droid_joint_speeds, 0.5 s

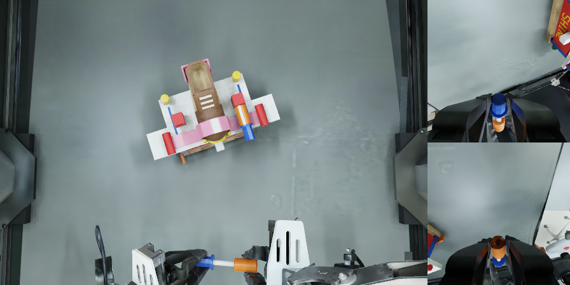R joints 19 -1 18 -2 50 -153, -136 -59 164, -11 35 -93, -99 8 15, 16. L joints -34 8 21 55 50 118, -132 18 151, 33 -65 -69, 92 4 39, 15. Camera 24 -4 714, 7 0 -100, 0 -100 -1

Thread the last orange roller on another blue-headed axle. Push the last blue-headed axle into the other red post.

[-0.02, 0.06, -0.06, 0.01, 0.01, -0.03, 1.00, 0.00, 0.00, 0.00, 0.00, 0.00, 0.00, 1.00]
